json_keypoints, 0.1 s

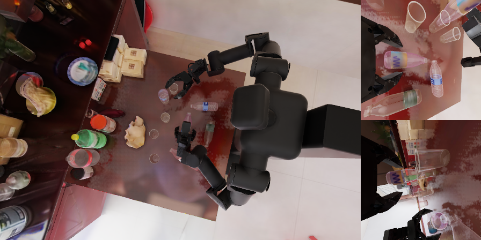R 431 -135 151, 59 77 -24, -75 63 19, 84. L 283 37 31, 3 -53 -85, -100 -7 0, 85. Camera 275 207 1349, 4 -16 -99, -97 -24 0
{"right": {"points": [360.8, -227.6, 179.2, 470.5, -167.4, 140.8, 391.9, -101.9, 160.6]}, "left": {"points": [279.5, 100.1, 132.5, 231.3, 33.3, 30.8, 335.7, 40.1, 30.6]}}

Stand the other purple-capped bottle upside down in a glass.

{"right": {"points": [348.0, -225.2, 185.7, 454.3, -168.2, 135.2, 381.1, -100.4, 165.2]}, "left": {"points": [280.1, 95.0, 127.1, 251.5, 29.7, 25.3, 315.5, 33.4, 25.2]}}
